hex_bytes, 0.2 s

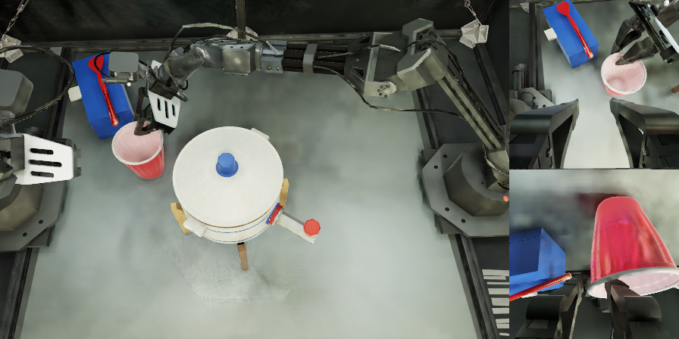R -234 674 432, -68 70 -19, 17 -10 -98, 22. L -303 542 302, 8 76 64, 99 -2 -11, 31. Camera 778, 0 90 44, 100 0 0

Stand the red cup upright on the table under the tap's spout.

806800806800800800FED800800800800800800675
